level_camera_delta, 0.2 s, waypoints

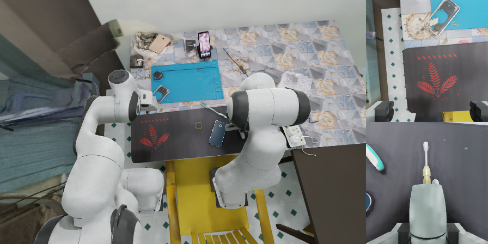R 325 1079 344, -3 98 19, 98 -1 20, 32. L -227 818 336, -1 100 -5, 100 1 3, 78. Camera 1106, -2 95 33, 100 2 0

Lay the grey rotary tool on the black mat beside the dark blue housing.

R497507500501500501496 L500500500
